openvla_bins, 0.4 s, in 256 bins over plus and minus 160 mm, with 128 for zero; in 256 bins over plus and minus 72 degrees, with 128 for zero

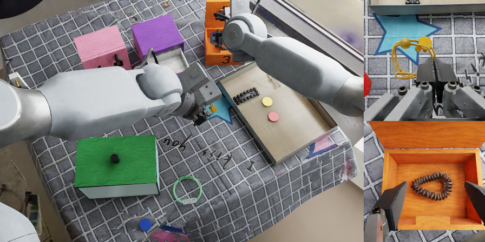R 137 -248 1111, 0 -19 98, 100 -2 0, 69. L 70 -16 982, 42 16 89, 48 80 -37, 4. Camera 987, 0 -40 -92

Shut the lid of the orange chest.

141 80 68 130 128 128 15 78 62 127 130 135 143 0
